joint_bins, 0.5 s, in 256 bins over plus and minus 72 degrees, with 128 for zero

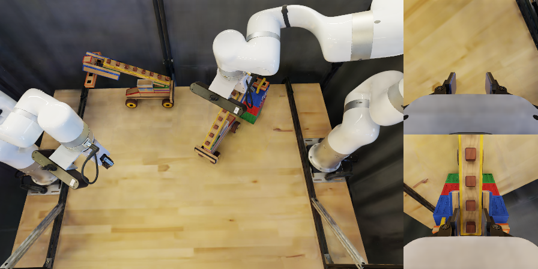R joints 159 11 -174 56 -18 74 -63, 174 -189 264, 28 -19 -94, 57 82 0, 31. L joints -31 -41 21 22 16 61 104, -33 269 183, 1 0 -100, 58 82 0, 48. Camera -350 -63 988, 44 0 -90, -4 -100 -2

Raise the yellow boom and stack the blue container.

128 129 127 126 130 125 126 56 128 128 128 128 128 128 128 142
